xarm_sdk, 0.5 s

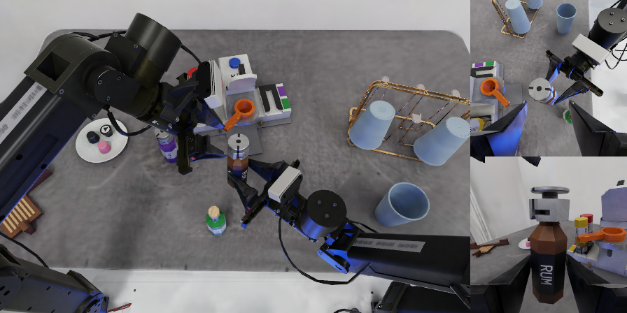R 253 -2 174, 63 78 -5, 76 -63 -15, 42. L 254 35 293, 5 -61 -79, -99 -10 1, 54. Camera -1 -3 726, 46 2 -89, 2 -100 -1
right.set_servo_cartesian([253.0, -1.6, 173.6, -107.9, -81.1, -21.3])
right.set_gripper_position(375)
left.set_servo_cartesian([254.0, 35.0, 292.7, 179.3, -38.1, -83.8])
left.set_gripper_position(488)

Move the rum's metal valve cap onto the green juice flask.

right.set_servo_cartesian([253.1, -1.1, 184.2, -154.4, -89.6, 24.3])
right.set_gripper_position(0)
left.set_servo_cartesian([254.0, 35.1, 292.7, 179.2, -38.1, -83.8])
left.set_gripper_position(487)
